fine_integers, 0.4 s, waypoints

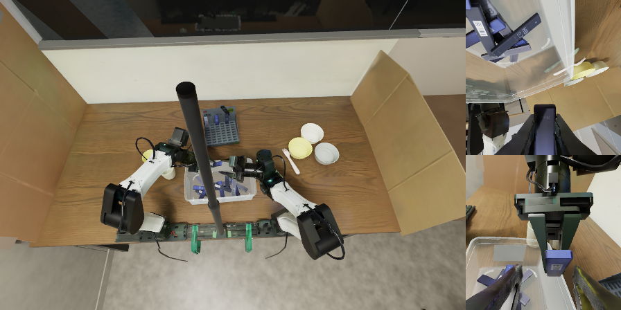R 219 -13 207, 24 96 -15, 94 -19 27, 45. L 250 31 169, 4 -76 -65, 93 -21 30, 17. Camera -166 -43 1007, 48 -2 -88, -4 -100 0
21926,-1334,20746,-13840,-14315,-14739,4500,24953,3088,16946,19270,13433,-5679,1749

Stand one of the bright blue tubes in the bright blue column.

22456,-586,22175,-13537,-14452,-15090,4552,24946,3090,16950,19271,13437,-5683,1296
